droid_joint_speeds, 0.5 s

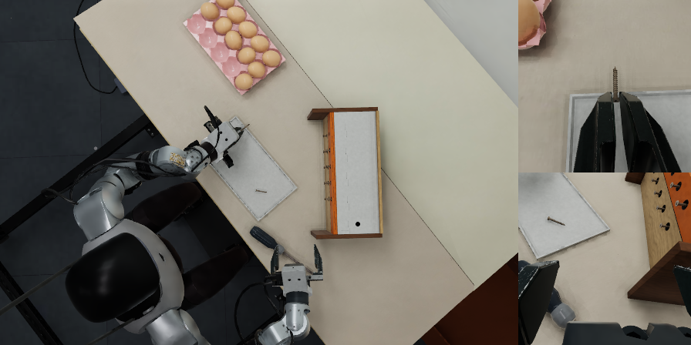R joints -7 -48 -10 -16 23 23 56, 282 -163 113, 50 71 -49, 85 -50 16, 82. L joints -18 25 -7 -26 -55 59 50, 329 145 41, 81 7 -59, 7 -100 -2, 5. Camera 288 -3 1221, 2 3 -100, 83 -56 0

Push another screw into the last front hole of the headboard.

[0.00, 0.00, 0.00, 0.00, 0.00, 0.00, 0.00, 0.00, -0.54, 0.15, -0.28, 0.43, 0.11, -0.01, -0.49, 1.00]
